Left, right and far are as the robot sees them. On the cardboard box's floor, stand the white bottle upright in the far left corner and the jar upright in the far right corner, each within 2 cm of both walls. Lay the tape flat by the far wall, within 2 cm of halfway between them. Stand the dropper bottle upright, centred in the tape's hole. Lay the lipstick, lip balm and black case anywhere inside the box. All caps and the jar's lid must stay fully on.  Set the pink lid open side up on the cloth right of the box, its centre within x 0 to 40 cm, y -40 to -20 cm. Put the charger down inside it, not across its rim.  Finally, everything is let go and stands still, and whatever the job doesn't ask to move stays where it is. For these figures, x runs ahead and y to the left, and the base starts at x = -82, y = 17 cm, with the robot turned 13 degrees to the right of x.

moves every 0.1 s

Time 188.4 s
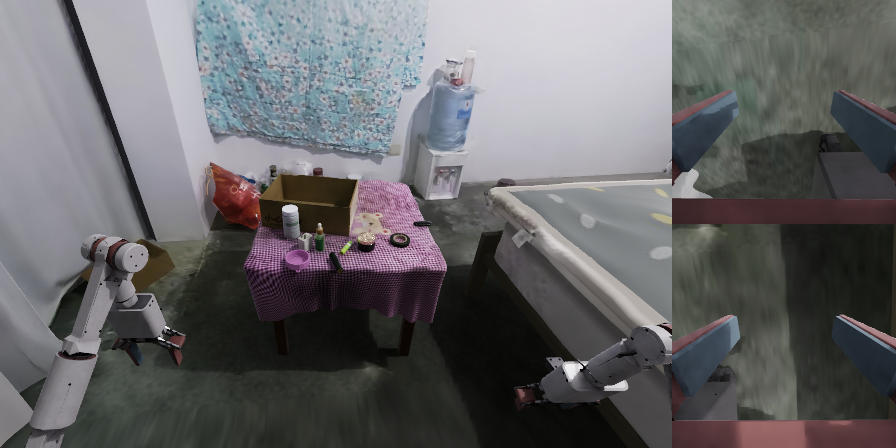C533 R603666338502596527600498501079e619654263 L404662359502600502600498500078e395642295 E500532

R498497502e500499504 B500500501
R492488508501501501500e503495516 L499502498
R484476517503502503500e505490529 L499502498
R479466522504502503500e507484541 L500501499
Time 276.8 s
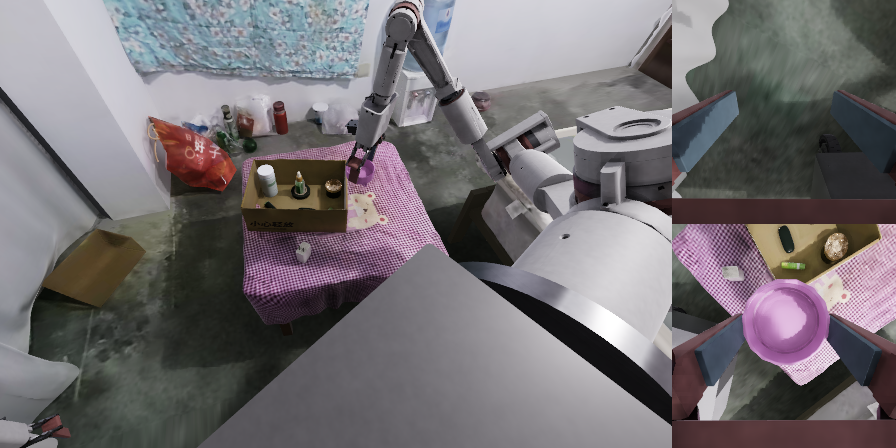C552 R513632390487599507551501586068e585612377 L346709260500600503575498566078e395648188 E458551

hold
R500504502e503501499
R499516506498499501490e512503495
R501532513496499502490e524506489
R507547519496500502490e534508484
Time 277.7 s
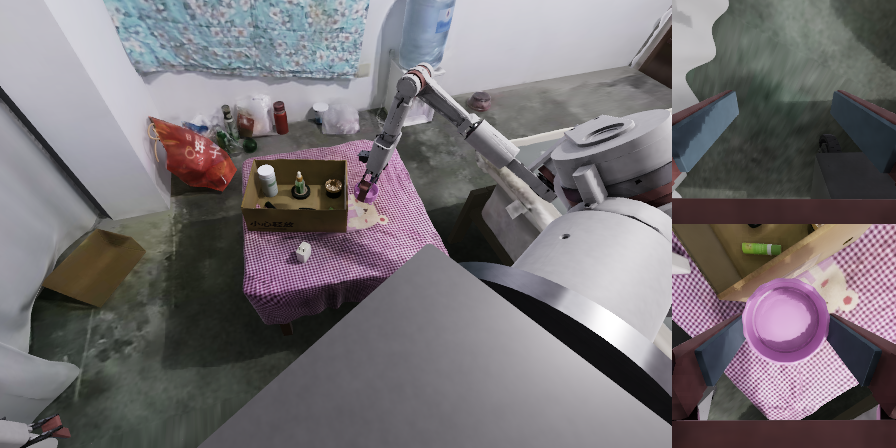C552 R522670408482598502549507587068e609615365 L346709260500600503575498566078e395648188 E458551

R556565529502501496490e539492479
R555554525503501496490e533491482
R547540518503501496490e525492486
R530523509502501497490e515494492
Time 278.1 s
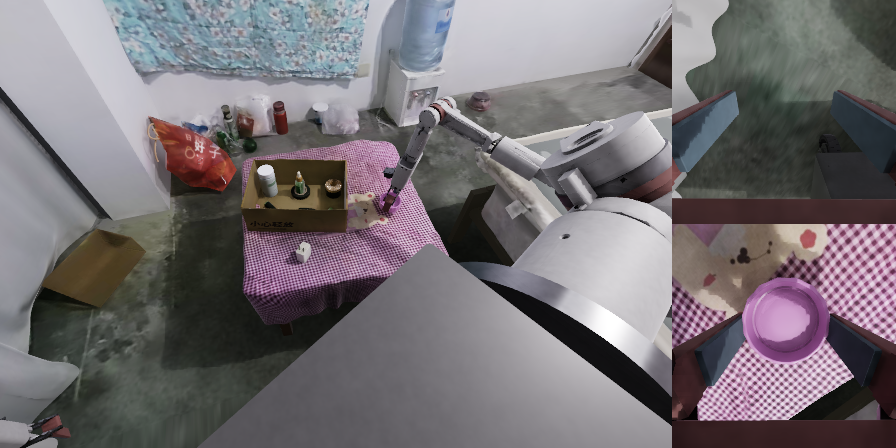C552 R542691418487599507550500587068e622613359 L346709260500600503575498566078e395648188 E458551

R512508503e506497497
R503501500
hold
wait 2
R500503499
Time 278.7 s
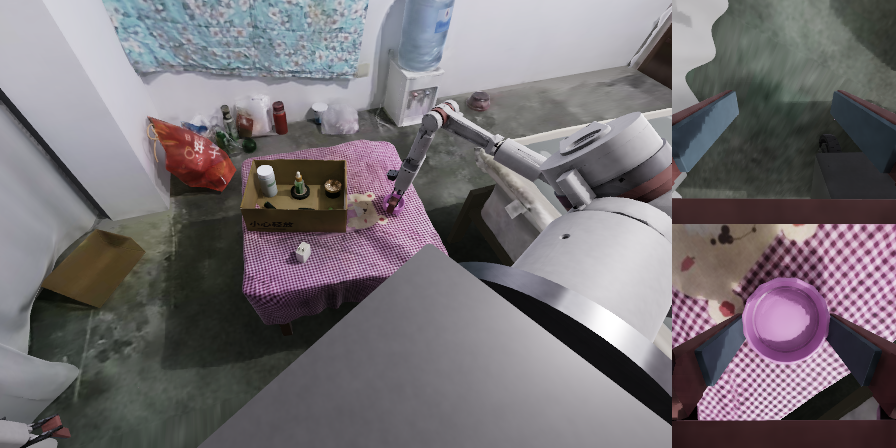C552 R544692418488599508550499587068e623612358 L346709260500600503575498566078e395648188 E458551

R501507498
R501506498
R500504499
R499502500499499500514
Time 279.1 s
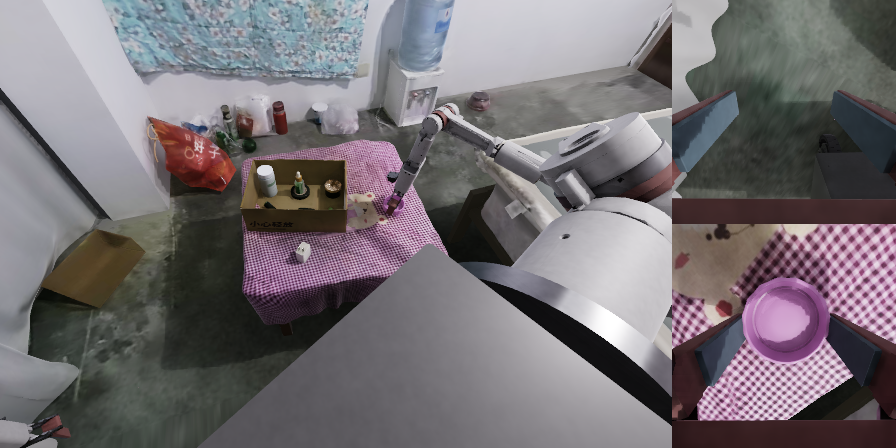C552 R545694418488599508550500587068e623612358 L346709260500600503575498566078e395648188 E458551

R500500500499499500512
R500500499500500500509
hold
hold
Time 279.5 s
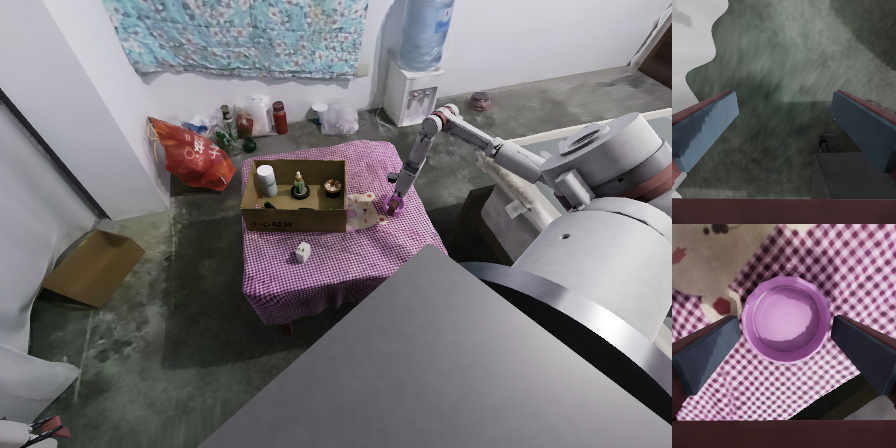C552 R545695418488599507549500587078e623612358 L346709260500600503575498566078e395648188 E458551

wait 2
R500494500
R501487500
R500476500
R499467499
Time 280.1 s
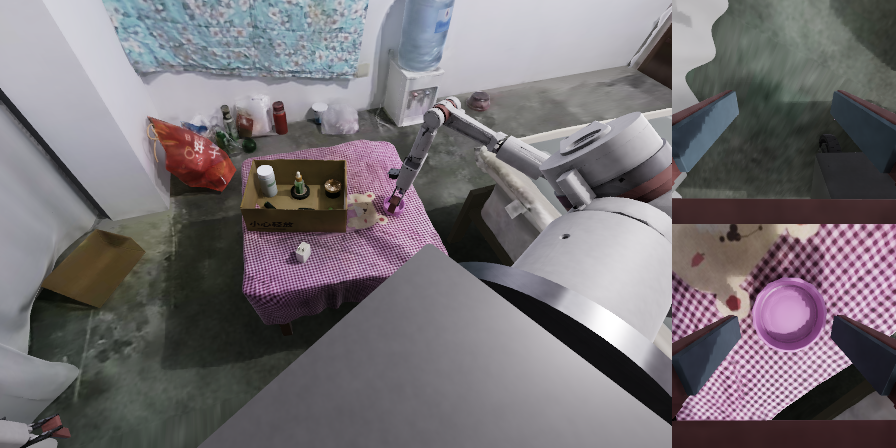C552 R545688417488599507549500587078e623611359 L346709260500600503575498566078e395648188 E458551

R485465489500500499485
R472465479499499498485
R465466475499498498490
R464467475499499498500
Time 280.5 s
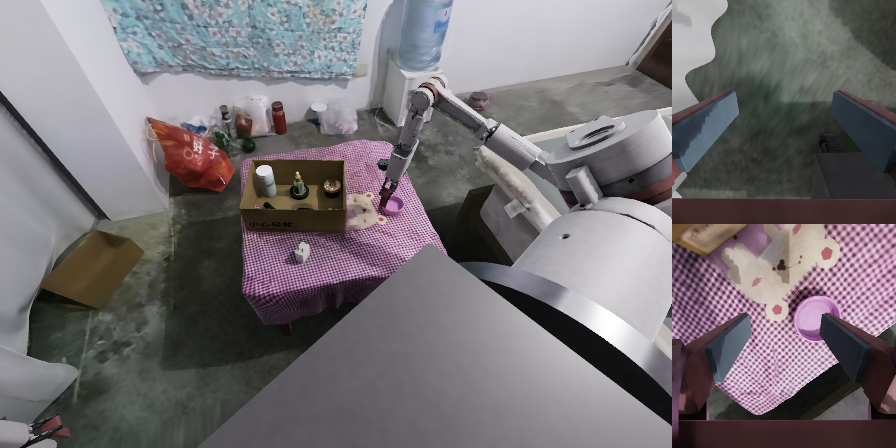C552 R534673407492600505549500587062e616612364 L346709260500600503575498566078e395648188 E458551

R463467474499499498500
R463467474499498498500
R463467474499498498500
R463467474499498498500
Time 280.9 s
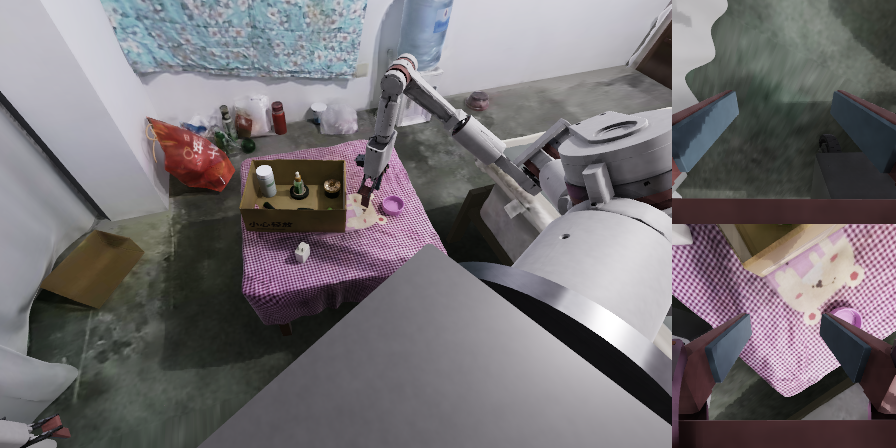C552 R520659395496600502548500588062e598615371 L346709260500600503575498566078e395648188 E458551

R464468475499498498500
R465468475499499498500
R471475480
R478482486499498500500
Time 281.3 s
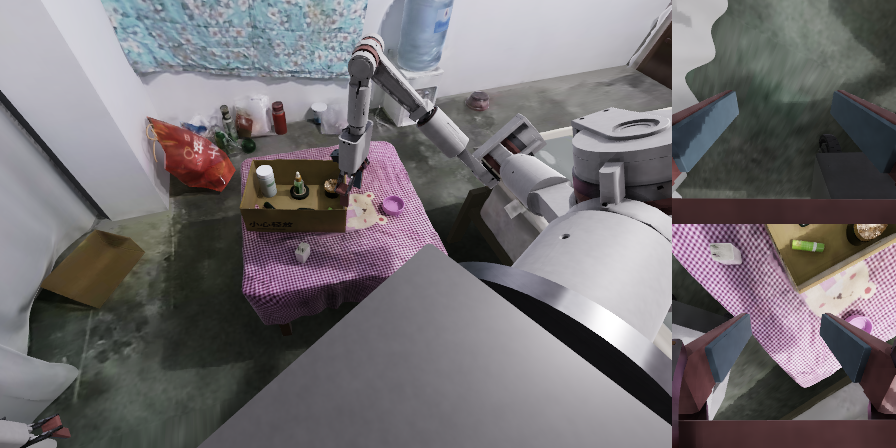C552 R507648386499600500547500588062e580615376 L346709260500600503575498566078e395648188 E458551

R489490493
R496497499
hold
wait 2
R479519495500501500500e487508495
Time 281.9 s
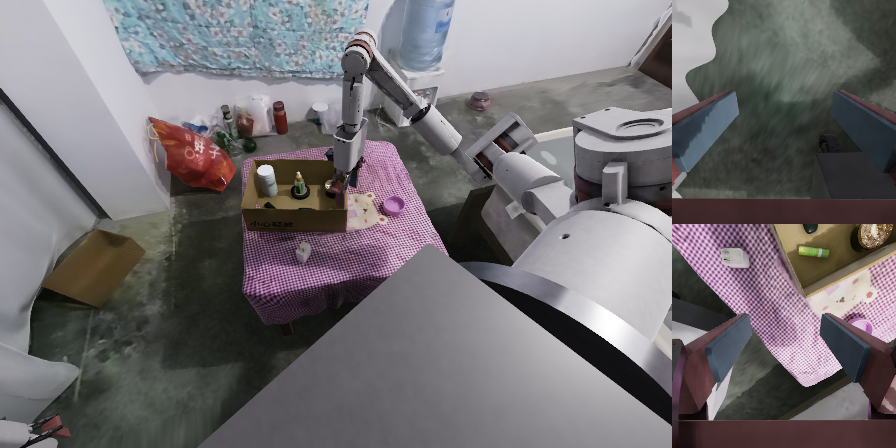C552 R504647385498600500547500588062e574617376 L346709260500600503575498566078e395648188 E458551

R436565480499502500500e460527481
R413598461499500499500e443540467
R434581458500497499500e455532468
R474534476e481513485
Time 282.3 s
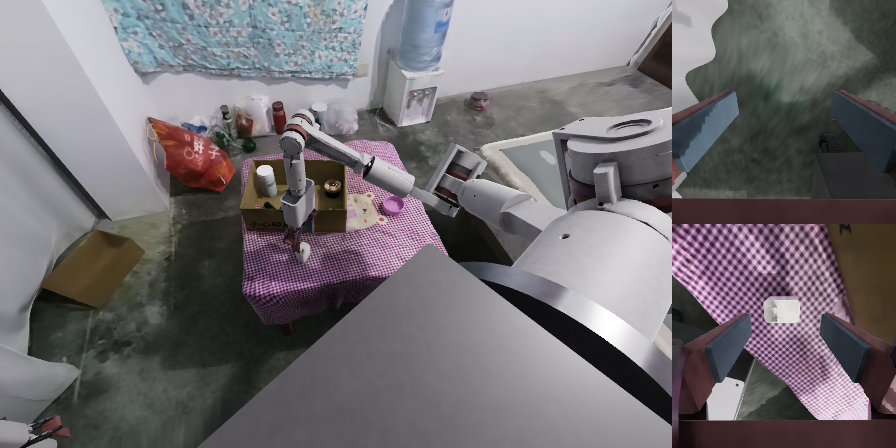C552 R476679371499600500546500589062e558628366 L346709259500600503575498566078e395648188 E458551

R496506494
hold
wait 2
R502504501
R504509502500501500500
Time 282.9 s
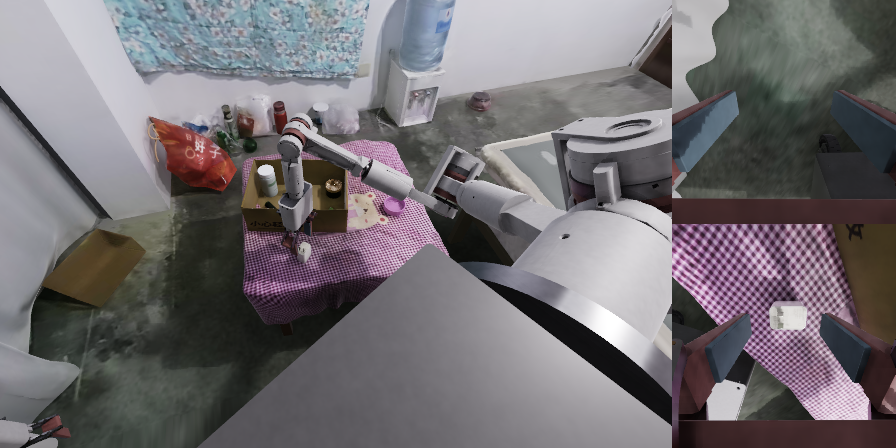C552 R476680372499600500546501589062e558629365 L346709260500600503575498566078e395648188 E458551

R503511501
R502511500
R502512500
R501512500
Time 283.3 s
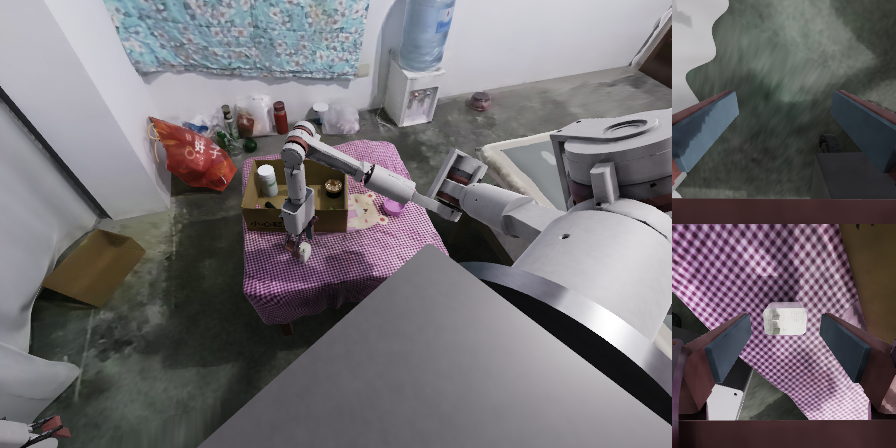C552 R476685372499600500547501588062e560630364 L346709260500600503575498566078e395648188 E458551

R501509500
R500506500
R500502500500500500466
R500500499500500500466
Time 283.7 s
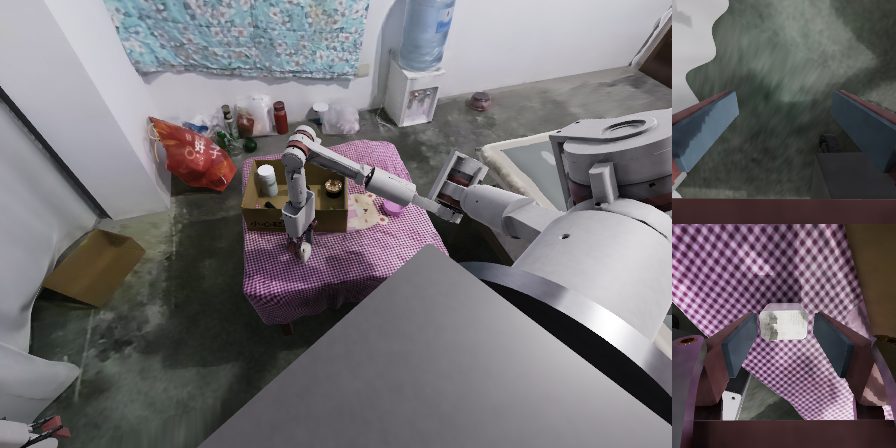C552 R476687372499600500547501588046e560631364 L346709260500600503575498566078e395648188 E458551

R500500500500500500477
R501500500500500500490
R501500500500500500490
R500500500500500500490
R499492500
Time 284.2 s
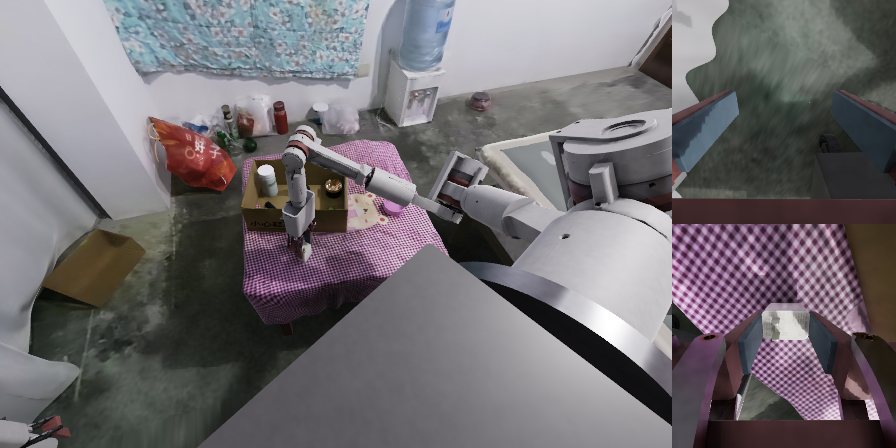C552 R477687372499600500547500588040e560630364 L346709260500600503575498566078e395648188 E458551

R498484501
R499472502
R501463502
R517463510
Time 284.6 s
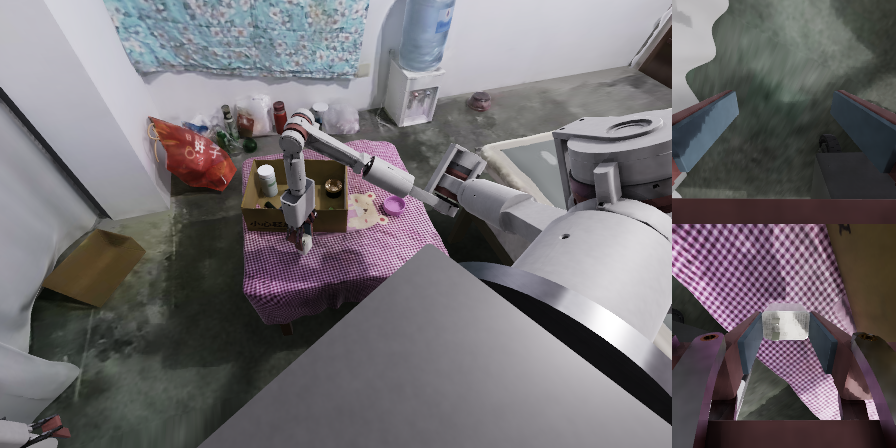C552 R478676373500600500547500588040e560627367 L346709260500600503575498566078e395648188 E458551

R532464519
R537466522
R538467522
R539467522
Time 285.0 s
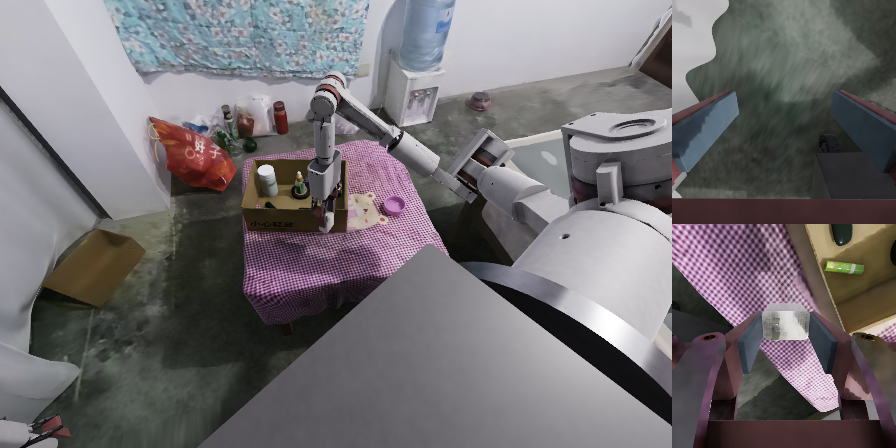C552 R494661381499600500547501588040e570621373 L346709260500600503575498566078e395648188 E458551

R539467523
R538468522
R537469521
R529476517
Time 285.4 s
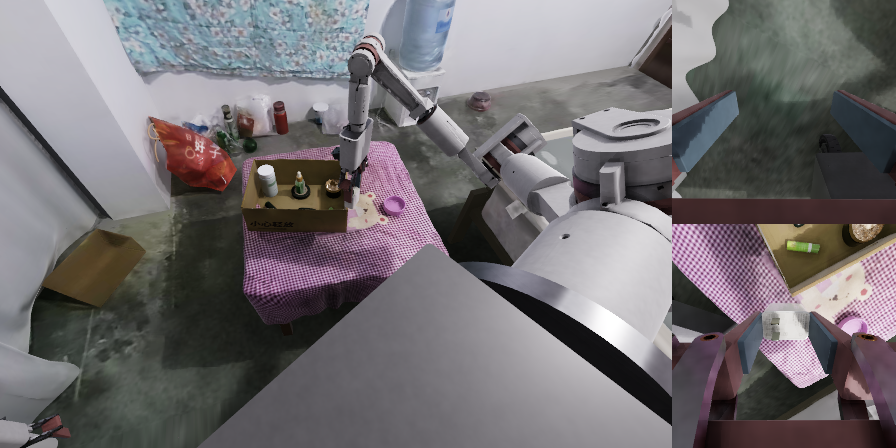C552 R510648390499600500547500588040e581615376 L346709260500600503575498566078e395648188 E458551

R522482513
R512490506e504498500
R503497502e497502498
hold
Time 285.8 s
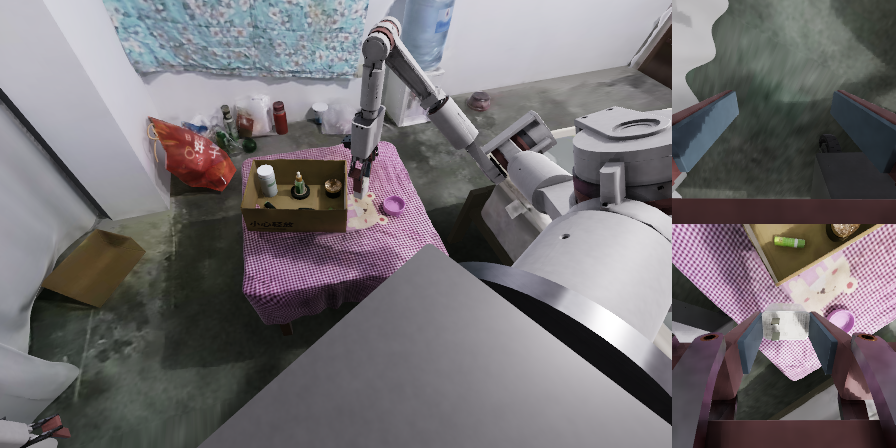C552 R514644393499600500548500588040e584614377 L346709260500600503575498566078e395648188 E458551

hold
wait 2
R503508505e506500498
R513528518498500501490e524501493
R530550533497500501490e544500486
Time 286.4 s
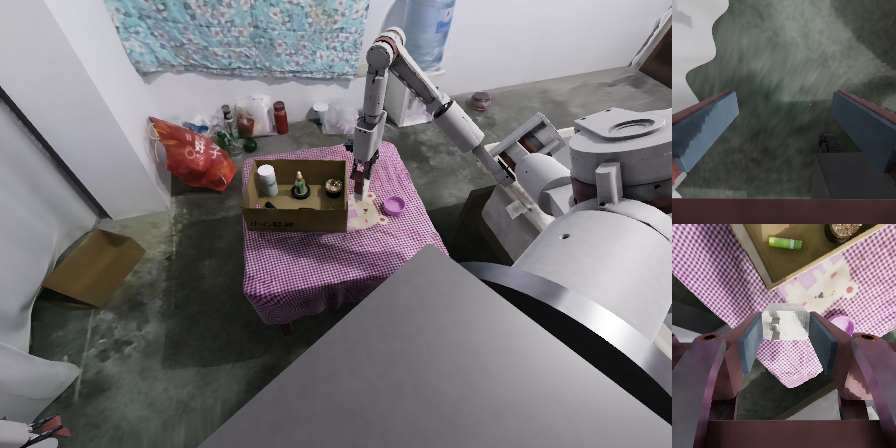C552 R517652399497600499546502589040e591614375 L346709260500600503575498566078e395648188 E458551

R551564544e556496481
R567565547e558491480
R568553542502501497490e548489482
R550532526502501497490e530491488
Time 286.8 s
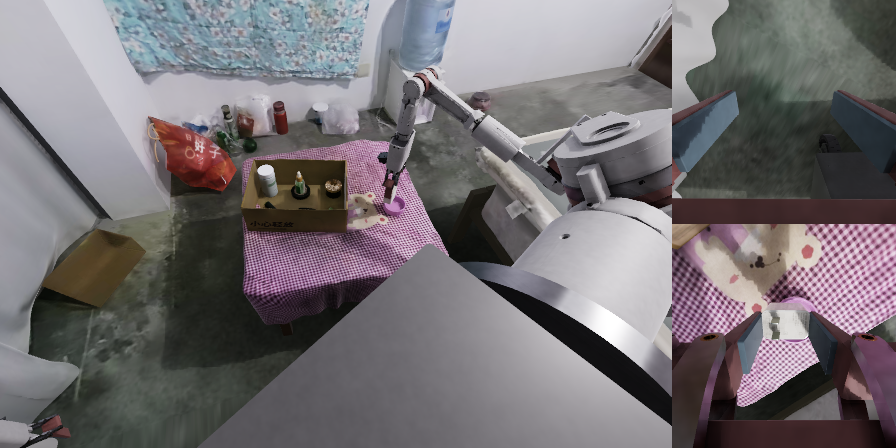C552 R542677417499600500546500589040e611611368 L346709260500600503575498566078e395648188 E458551

R522512508e512495495
R505502501
hold
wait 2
R498503498
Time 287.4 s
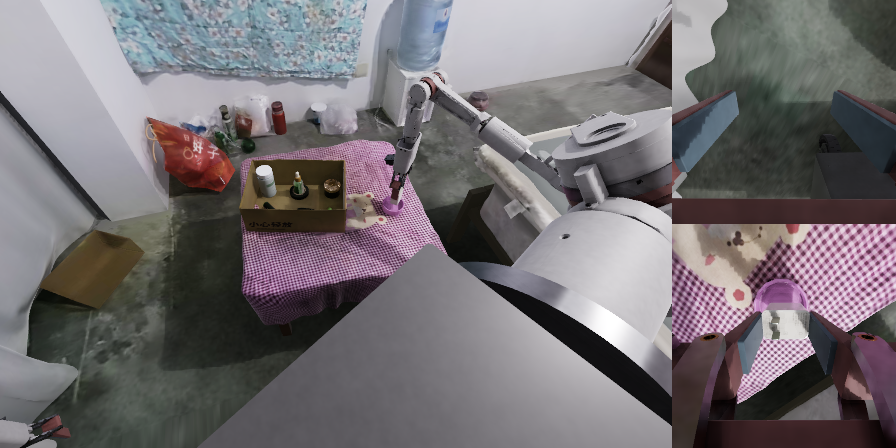C552 R545679419500600500547500588040e614611366 L346709260500600503575498566078e395648188 E458551

R496506497
R497508497
R498509497
R499509498
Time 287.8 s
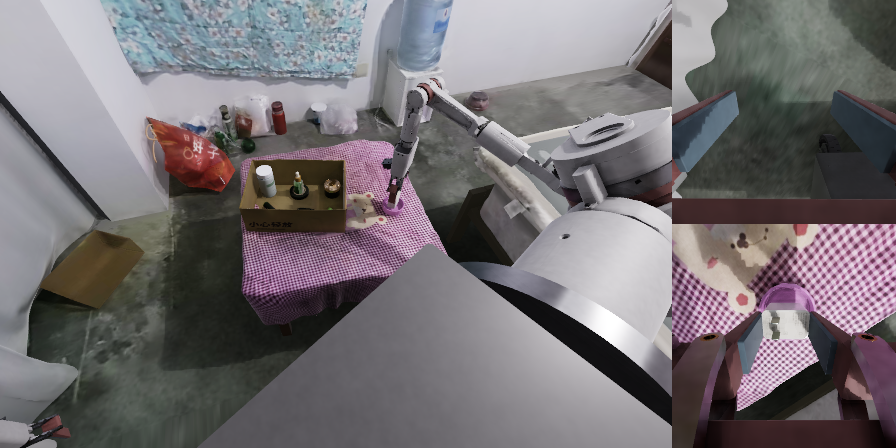C552 R544682418499600500546500589040e614612366 L346709260500600503575498566078e395648188 E458551

R499509500
R500509500
R500509499
R500507499
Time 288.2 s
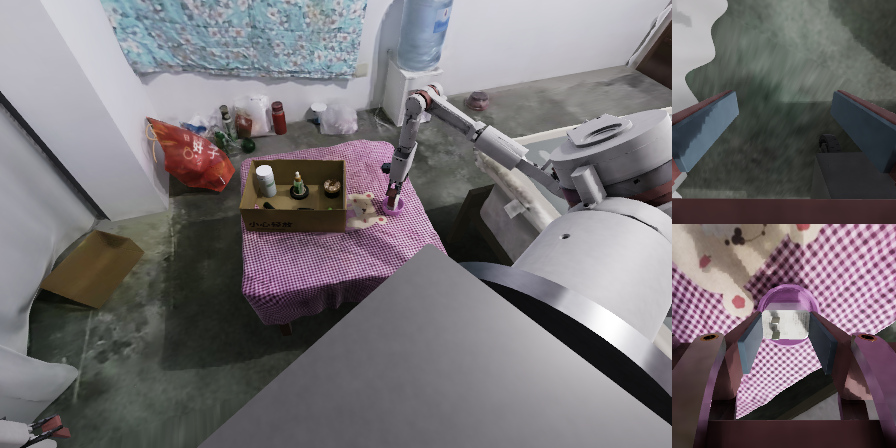C552 R543686417499600500547500588040e613613365 L346709260500600503575498566078e395648188 E458551

R500504500
R500501500501500500514
R500500500501500500513
R500500500500500500510
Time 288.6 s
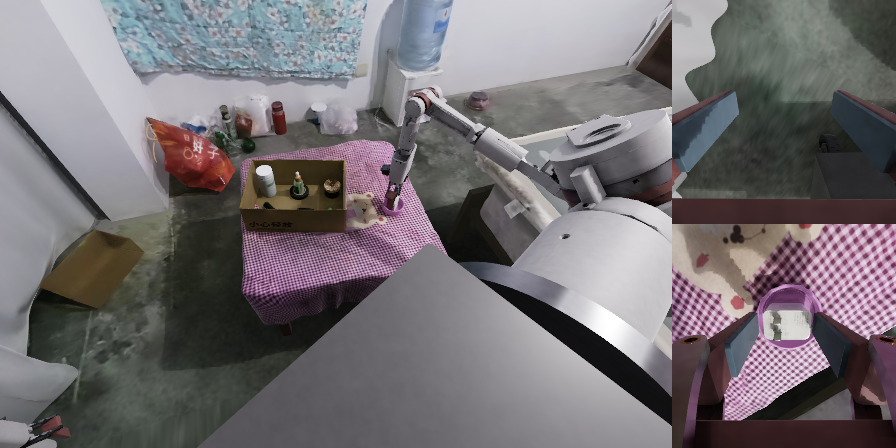C552 R543687417499600501547500588051e614613365 L346709260500600503575498566078e395648188 E458551

hold
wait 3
R500494500
R500489500
R501480500
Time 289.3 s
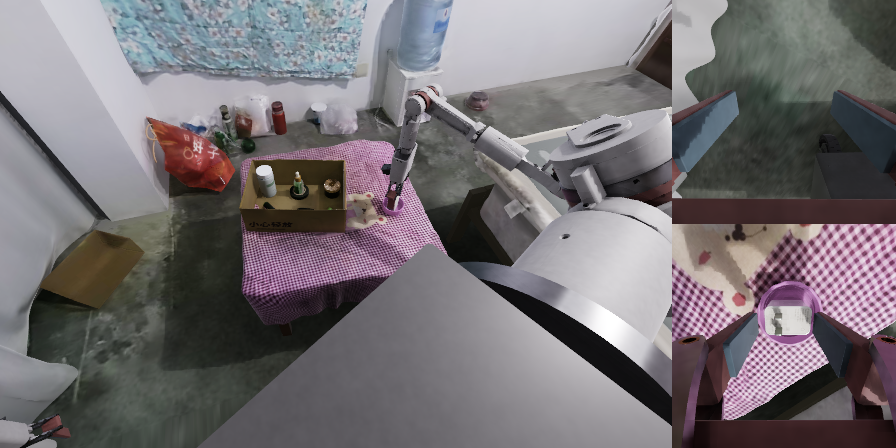C552 R544685417500600500546500589051e614612365 L346709260500600503575498566078e395648188 E458551

R502472500
R508465497
R515460493
R518459492
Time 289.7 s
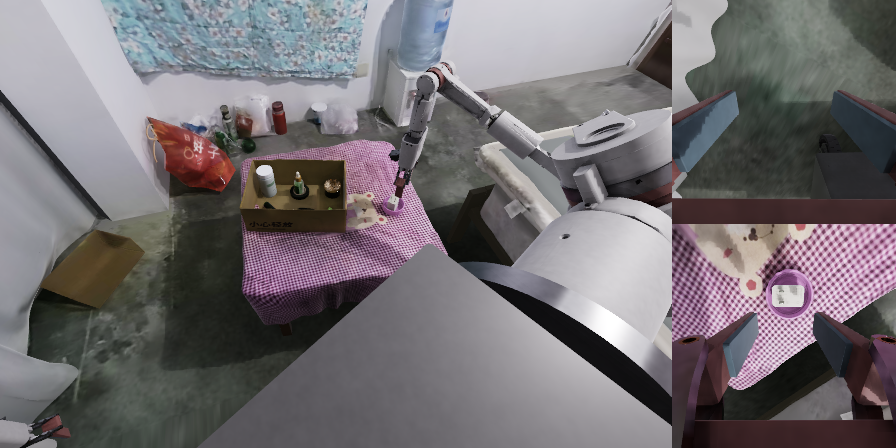C552 R548669414500600500546500589051e618607366 L346709260500600503575498566078e395648188 E458551

R518459492
R518460492
R517461493
R513469495
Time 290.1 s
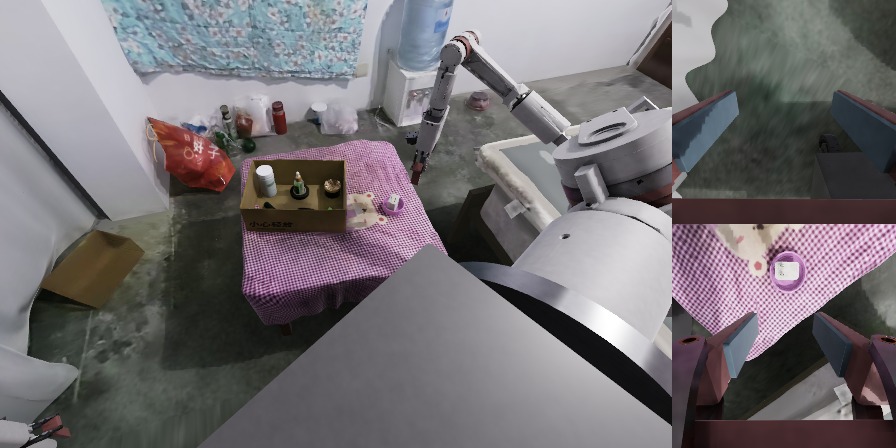C552 R555653410500600500547500588051e625600366 L346709260500600503575498566078e395648188 E458551

R510477497
R506488498
R502497500
hold
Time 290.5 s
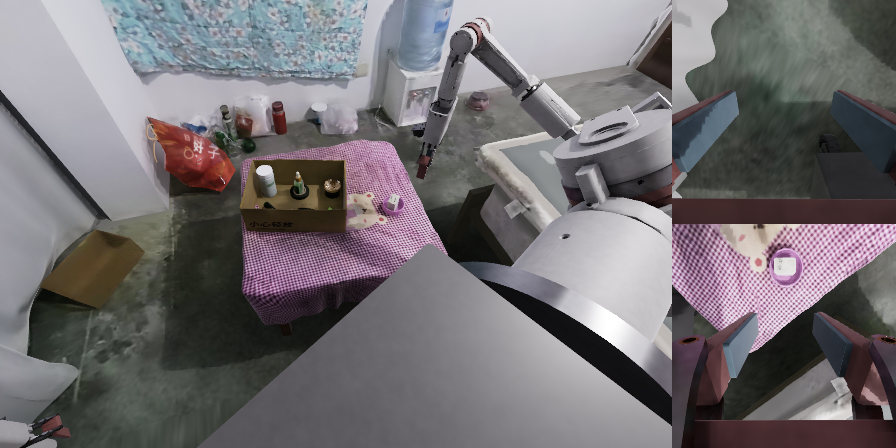C552 R558648410499600501547500588051e626598366 L346709260500600503575498566078e395648188 E458551

hold
hold
hold
hold
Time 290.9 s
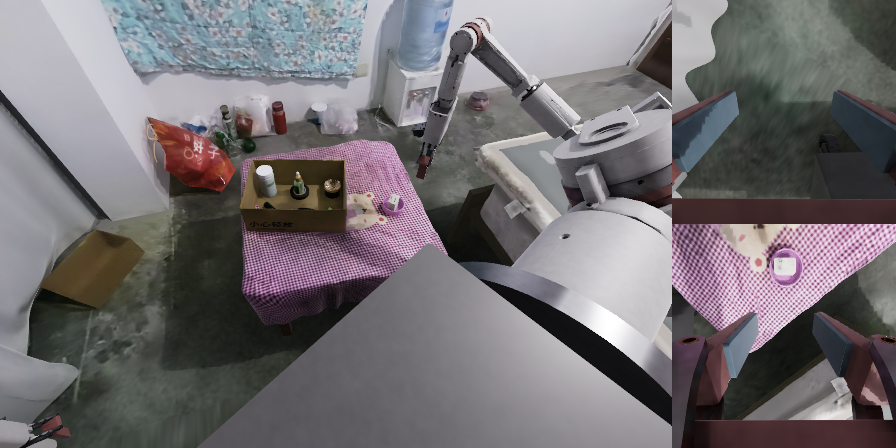C552 R558648410499600501547500588051e626598366 L346709260500600503575498566078e395648188 E458551

hold
hold
hold
hold
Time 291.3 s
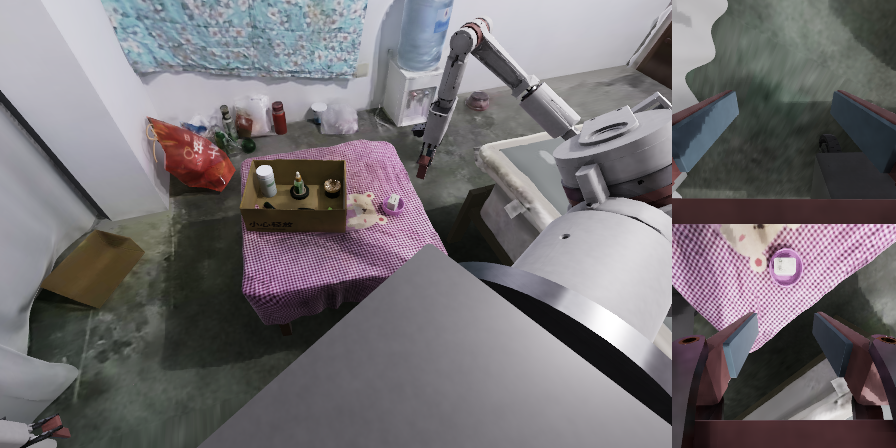C552 R558648410499600501547500588051e626598366 L346709260500600503575498566078e395648188 E458551

hold
hold
hold
hold
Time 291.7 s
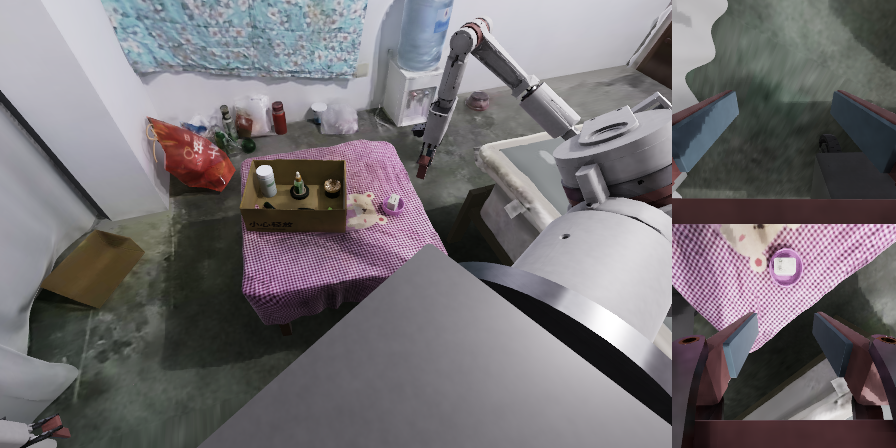C552 R558648410499600501547500588051e626598366 L346709260500600503575498566078e395648188 E458551

done
